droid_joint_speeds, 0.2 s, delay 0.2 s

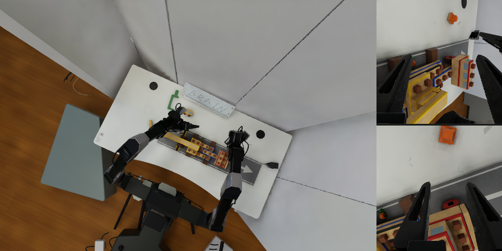R joints 15 132 -124 60 -14 33, 473 -248 150, 31 -15 -94, -35 -94 4, 45. L joints -25 127 -89 -4 -29 -50, 466 21 175, 38 -75 -54, -1 -58 81, 78. Camera 330 -4 1430, 10 4 -99, 41 -91 0

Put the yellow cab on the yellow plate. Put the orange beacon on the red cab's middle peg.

[-0.06, 0.12, 0.35, -0.64, -0.15, 0.16, 0.53, -0.03, 0.05, -0.10, 0.18, 0.40, 0.27, 0.20]
